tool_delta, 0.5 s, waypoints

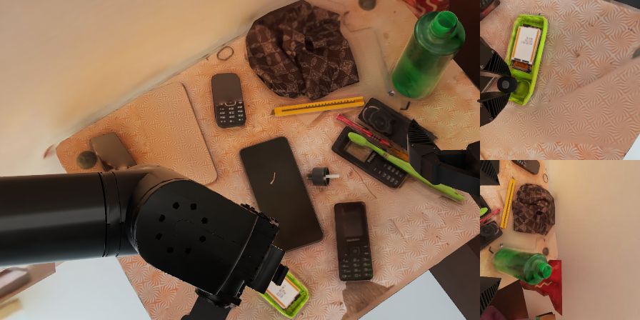R 235 626 272, -26 57 78, 94 -3 34, 94. L 17 807 134, 10 98 17, -88 0 48, 18. Camera 850, 0 95 32, 100 0 0

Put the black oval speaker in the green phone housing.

L502500520500500499485
